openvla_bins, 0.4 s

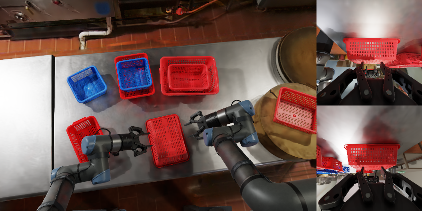R 146 124 1176, -80 37 47, 24 92 -32, 56. L -45 167 1151, 78 3 63, -23 -92 33, 56. Camera 1255, 4 -34 -94

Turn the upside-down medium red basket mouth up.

127 139 156 128 128 128 164 128 138 157 130 126 129 162
